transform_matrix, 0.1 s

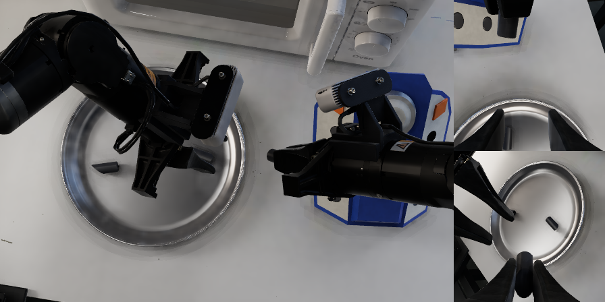R 242 -73 205, 10 72 -69, 49 -64 -60, 13. L 240 18 175, -15 -56 -81, -99 16 7, 34. Camera 83 -32 893, 22 4 -98, 18 -98 0
right matrix: 0.865 0.492 0.102 0.242 0.277 -0.635 0.721 -0.073 0.419 -0.595 -0.686 0.205; gripper: 0.013
left matrix: -0.089 -0.985 -0.146 0.240 -0.810 0.156 -0.565 0.018 0.579 0.068 -0.812 0.175; gripper: 0.034

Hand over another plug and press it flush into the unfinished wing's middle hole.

right matrix: 0.943 0.297 0.149 0.244 0.124 -0.729 0.673 -0.096 0.308 -0.617 -0.724 0.206; gripper: 0.008
left matrix: -0.035 -0.986 -0.165 0.234 -0.871 0.111 -0.478 0.036 0.489 0.127 -0.863 0.156
